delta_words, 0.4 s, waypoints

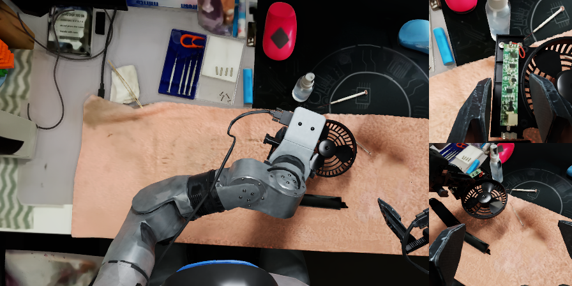R 284 781 68, -38 58 72, 90 5 43, 82. L 135 879 170, 24 74 63, 93 1 -37, 30. Camera 980, 0 98 17, 100 0 0

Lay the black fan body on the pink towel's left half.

R right 0 L left 132 down 29 away 21 tipnear 8 ccw 15 tipright 17 close 30
